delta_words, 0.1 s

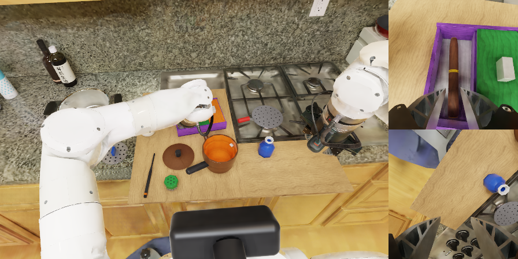R 322 512 378, 13 96 23, -65 -10 75, 43. L -52 675 611, -15 85 51, 96 0 28, 21. Camera 722, -2 76 65, 100 3 0

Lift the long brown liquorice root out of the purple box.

R right 0 close 1 L left 1 down 7 away 3 tipaway 0 close 1
